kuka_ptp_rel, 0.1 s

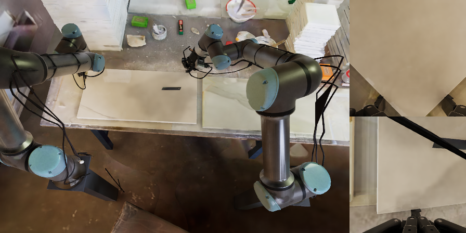R joints 113 -49 85 -133 -71 23, 588 -18 17, -1 35 -94, -2 94 35, 0. L joints 77 -69 114 -136 -90 -60, 546 506 4, 0 0 -100, -72 69 0, 88. Camera -198 11 1064, 43 2 -90, 6 -100 1

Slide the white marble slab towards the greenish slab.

R: PTP_REL {A1 -0.05, A2 -0.13, A3 0.24, A4 -0.09, A5 0.01, A6 -0.04}
R: GRIP(0.2)
L: PTP_REL {A1 -0.11, A2 -0.04, A3 0.06, A4 -0.02, A5 0.02, A6 -0.10}
L: GRIP(87.4)
